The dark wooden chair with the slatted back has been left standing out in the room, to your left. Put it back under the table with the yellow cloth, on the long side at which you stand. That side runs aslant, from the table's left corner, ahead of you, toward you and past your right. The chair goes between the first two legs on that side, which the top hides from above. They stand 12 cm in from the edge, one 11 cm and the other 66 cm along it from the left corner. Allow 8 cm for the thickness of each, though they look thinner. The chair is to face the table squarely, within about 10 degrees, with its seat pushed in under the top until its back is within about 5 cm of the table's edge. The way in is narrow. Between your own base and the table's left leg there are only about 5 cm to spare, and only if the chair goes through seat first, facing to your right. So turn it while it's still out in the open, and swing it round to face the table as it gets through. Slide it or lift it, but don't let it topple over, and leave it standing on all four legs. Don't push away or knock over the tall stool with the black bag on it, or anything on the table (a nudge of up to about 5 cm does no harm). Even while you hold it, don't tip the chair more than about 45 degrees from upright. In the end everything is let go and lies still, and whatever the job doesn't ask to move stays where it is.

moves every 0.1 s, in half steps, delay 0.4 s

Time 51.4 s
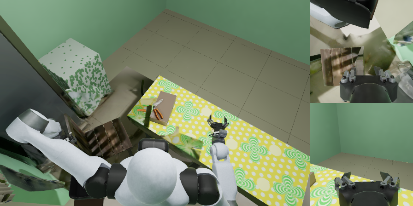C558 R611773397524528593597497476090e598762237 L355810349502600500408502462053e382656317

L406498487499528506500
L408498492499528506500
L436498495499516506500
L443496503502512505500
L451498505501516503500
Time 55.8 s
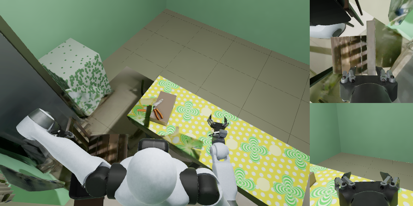C558 R611773397524528593597497476090e598762237 L354812362513599500401513497061e381665324

L595492498501498494500e521470506
L596492496499498493500e524474510
L596492496499498493500
L597494499502496492500
L597492501502496492500
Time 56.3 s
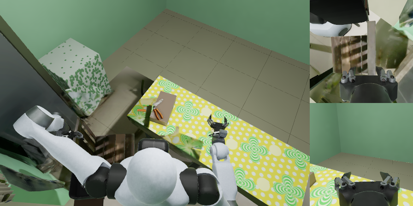C558 R611773397524528593597497476090e598762237 L371811361513599501401513493061e384657324

L601492503502498492500
L603490504502498492500
L596490505502498492500
L585490504502498492500
L572492504502500492500
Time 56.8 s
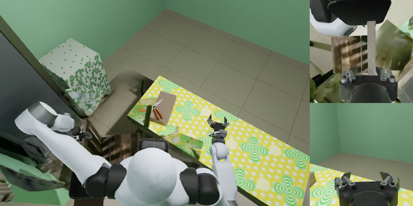C558 R611773397524528593597497476090e598762237 L387810359513599501401513489062e389652325

L537494503501502494500
L513496502
L499496502
L495498502
L488500501
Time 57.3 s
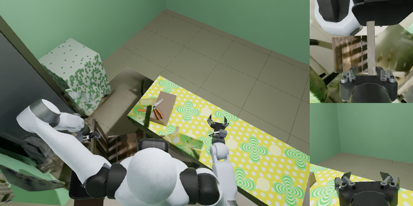C558 R611773397524528593597497476090e598762237 L400808359515599502402515488061e391650326

L487500500
L483500498
L483500498
L489500499
hold
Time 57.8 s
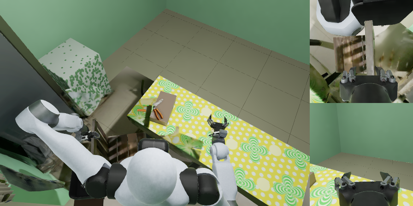C558 R611773397524528593597497476090e598762237 L398808359517599503402517488060e391650325

hold
hold
hold
L515526492500498500500
L530550488
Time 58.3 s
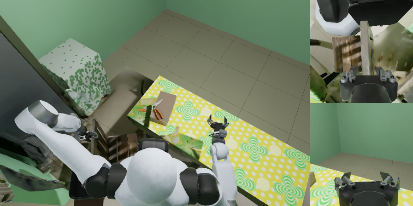C558 R611773397524528593597497476090e598762237 L396808359517599502402517488060e390651325

L538538486
L536512495
L536498504499498497500
L547496503
L564494502501498494500
L578492501501498494500
L589490502502498492500
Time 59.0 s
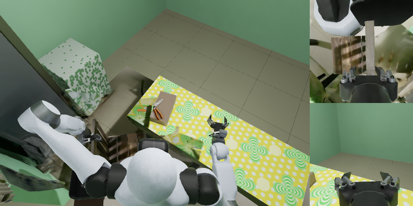C558 R611773397524528593597497476090e598762237 L400814358514599502402514486060e389654327

L500500500500500500500
L500500500500500500500
L493502505
L508500502
hold
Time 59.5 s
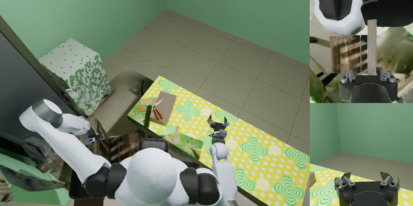C558 R611773397524528593597497476090e598762237 L405814358513599502402514484061e391653328

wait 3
L502498470500500504492
L503496441498500508492
L505496440496500507494
L503494441496500507500
L502494434497500510500
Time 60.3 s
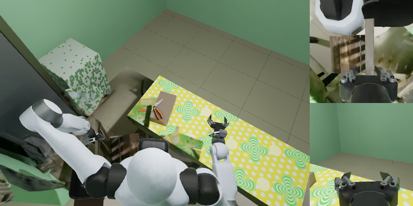C558 R611773397524528593597497476090e598762237 L405814357511599504402512483058e391652328

L503496441496500507500
L505496440497502505500
L500494433498502508500
L503494439496500507500
L489496468
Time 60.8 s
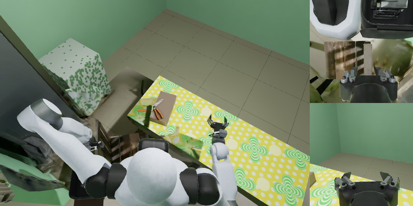C558 R611773397524528593597497476090e598762237 L405813341503600502402504483052e392649326

L470500489
L465496494
L471492495
L472488497500506500500
L463488497499510502500
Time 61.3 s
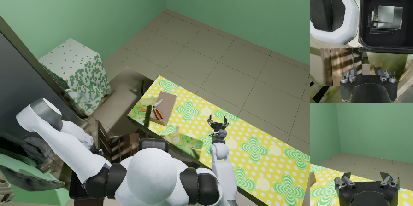C558 R611773397524528593597497476090e598762237 L403812332500600500401500483052e393647325

L463492497500506504500
L483496498
L504498502
L512500504
L516500504
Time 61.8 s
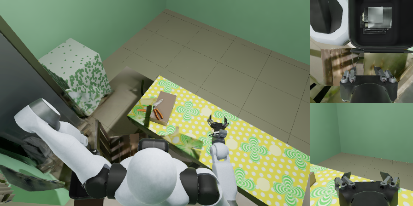C558 R611773397524528593597497476090e598762237 L398810331501600500401501488053e394645324

L517500502
L515500501
L515500501
L511500501
L506500501
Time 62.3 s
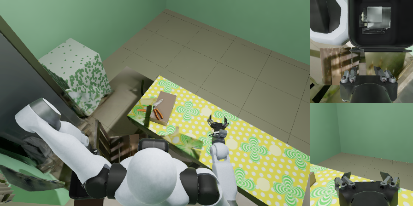C558 R611773397524528593597497476090e598762237 L400810331499600501401499488052e394644324

hold
hold
hold
L498506530501500494507
L496512558502498487507
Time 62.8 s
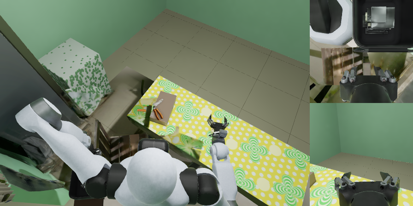C558 R611773397524528593597497476090e598762237 L402810332500600501401500488052e394645324

L489516577504498484505
L489516575504498484500
L489516577503498486500
L491516576503498486500
L506510550504498493500
L521504521
L533498505
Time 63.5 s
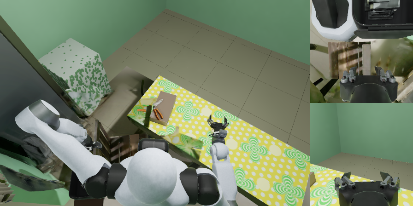C558 R611773397524528593597497476090e598762237 L402813347513599502402513487058e391650325

L530498503
L535496502
L547494501
L561492499499498493500
L572492500500496491500
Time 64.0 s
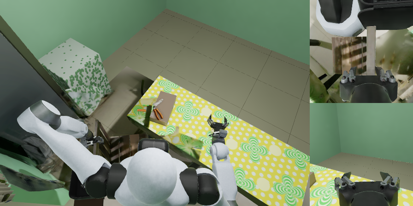C558 R611773397524528593597497476090e598762237 L404814354514599503402515486059e390653327

L577492502502496492500
L579490503503496495500
L581488502503496495500
L586488502501496494500
L589488504502496492500
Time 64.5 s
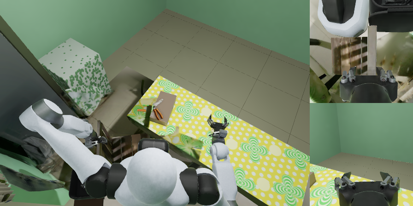C558 R611773397524528593597497476090e598762237 L413814353514599503403514482061e392652329

L590488507502498492500
L589488506503498495500
L588488508503496495500
L583488508501496494500
L574488508501498494500
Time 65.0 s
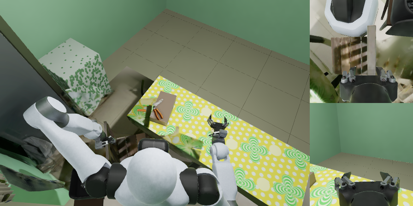C558 R611773397524528593597497476090e598762237 L428813352514599503404514476061e395652332

L563490509503500495500
L542492510503500495500
L516492504503502495500
L499494502
L493494501
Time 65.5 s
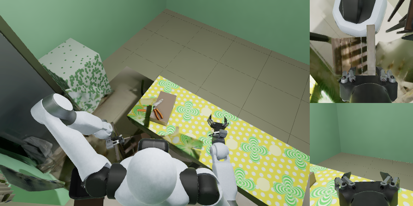C558 R611773397524528593597497476090e598762237 L442812353514599504405514472061e398653336

L489498499
L486498497
L485500495
L485500495
L487500496
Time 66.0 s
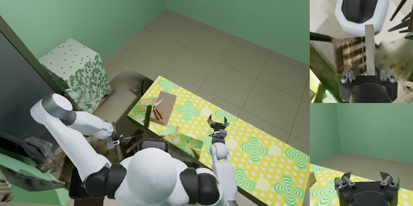C558 R611773397524528593597497476090e598762237 L442811353516599505405517474060e398653335

L493500496
hold
hold
hold
L510514521500496500500
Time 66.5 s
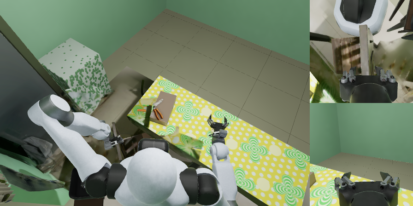C558 R611773397524528593597497476090e598762237 L439811352516599505405517473060e397653335

L521528539500494500500
L524520537
L523506521
L531498513
L544494515
L558492518503500495500
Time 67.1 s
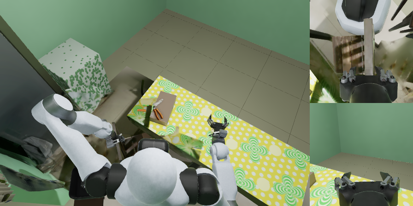C558 R611773397524528593597497476090e598762237 L442814356515599505406516471060e398656337

L567490522504500493500
L573488523504500493500
L573486525503500495500
L574486526
L580486528504502496500
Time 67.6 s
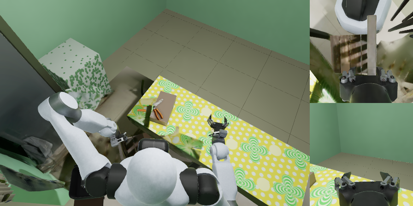C558 R611773397524528593597497476090e598762237 L449815358514599504406514468062e403657342

L583486530505500494500
L585486531505500494500
L580486528503502495500
L572488527
L561488526504500496500
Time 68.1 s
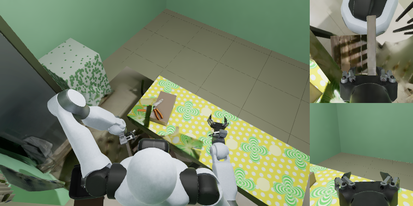C558 R611773397524528593597497476090e598762237 L462813361513599505407514467062e410659348

L542490519504500496500
L517492511503502495500
L501492507
L493494505
L490496502
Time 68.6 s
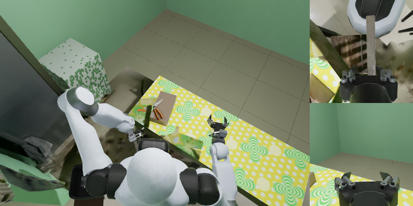C558 R611773397524528593597497476090e598762237 L472812364514599505407514467062e415660351

L487498498
L487498496
L485500495
L488500496
L493500496
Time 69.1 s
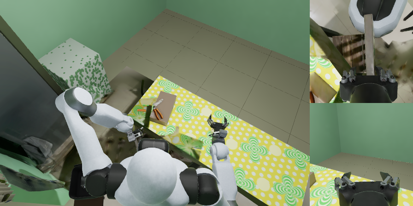C558 R611773397524528593597497476090e598762237 L470811364516599506407517468060e414659350

hold
hold
hold
hold
L512502472488502496500
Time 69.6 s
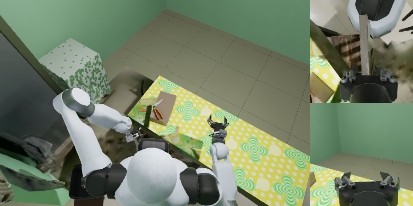C558 R611773397524528593597497476090e598762237 L469811363516599506407517468060e412659349

L521506444475504492500
L526508435470504489500
L524508438470504489500
L524508438470504489500
L524510438470504489500
L525510436470504489500
L525510436470504489500
L529506470483502494500
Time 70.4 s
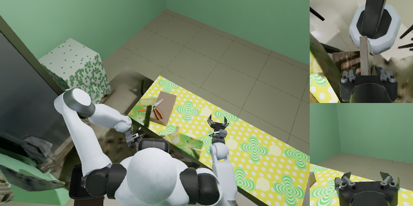C558 R611773397524528593597497476090e598762237 L475812347524595479407517468060e412663351

L530504502
L533500514
L528500512
L533498505500496500500
L547494503501492498500
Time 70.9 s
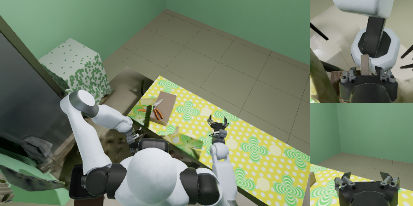C558 R611773397524528593597497476090e598762237 L481814336530587461407517466060e414670354

L560492501502490496500
L564490501503490495500
L571488502503488495500
L573488501503486495500
L580486502503486495500
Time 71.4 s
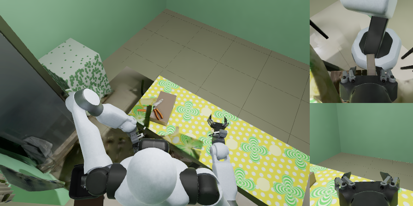C558 R611773397524528593597497476090e598762237 L487814336529588462408514463061e419670357

L583486503501484494500
L587486505501484494500e519518512
L588486508502484496500
L587484510502484496500
L587484514503484495500e517524511
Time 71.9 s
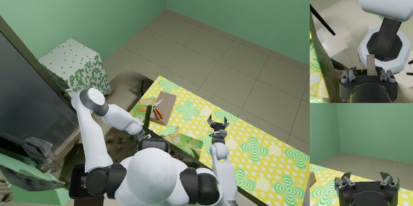C558 R611773397524528593597497476090e598762237 L501813334534588466414515452061e424672359

L585486518503484495500e513530511
L586486520503484495500
L586484525504484496500
L587484527504482496500
L587484532503482495500e515538510
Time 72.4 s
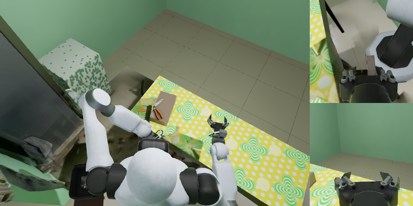C558 R611773397524528593597497476090e598762237 L519812334538588471422514439061e431678362

L586484534503482495500e512546508
L583484535503482495500
L582484536504482496500
L582484541504482496500
L582484543504482496500e520544505
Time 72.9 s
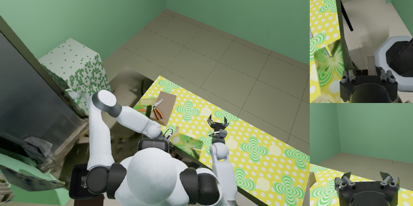C558 R611773397524528593597497476090e598762237 L534810337541588476431514429061e436684364

L566486542505486494500e509544504
L552486535505488494500
L535490529504492497500
L530490526504494497500
L502480505504496497500
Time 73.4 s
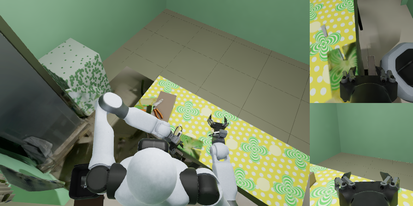C558 R611773397524528593597497476090e598762237 L551809342545588483441515421061e442692366

L476470481504496497500e457494497
L477476479e462496497
L473458487498502499512
L466432505501500498512
L455408518501500498527
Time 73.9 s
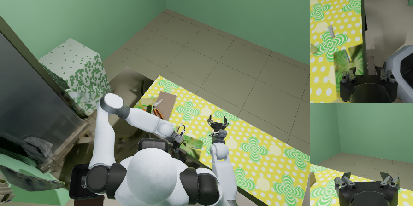C558 R611773397524528593597497476090e598762237 L551806343546588487444517419060e440692365

L452402512500502500521
L459412515501500498514e452414472
L466424510e463422471
L477462506
L492488503
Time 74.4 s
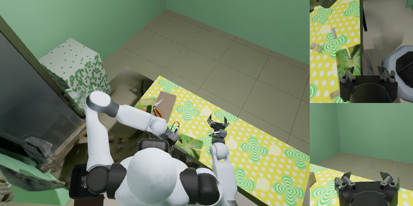C558 R611773397524528593597497476090e598762237 L541787344547587486444517419087e427681362

L498502495
L500502496
hold
hold
hold
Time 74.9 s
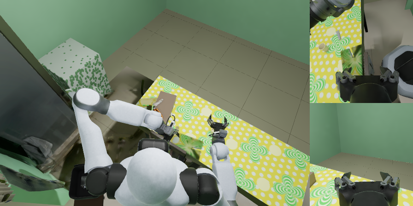C558 R611773397524528593597497476090e598762237 L537780345547587486444518419089e421672358

hold
hold
hold
hold
hold
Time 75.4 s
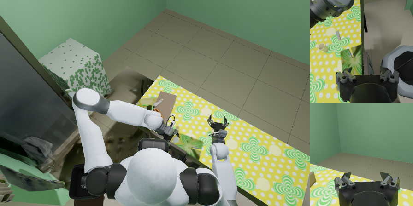C558 R611773397524528593597497476090e598762237 L537780345547587486444517419089e421672358

hold
hold
hold
hold
hold
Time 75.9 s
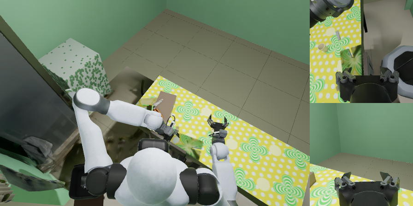C558 R611773397524528593597497476090e598762237 L537780345547587486444517419089e421672358

done
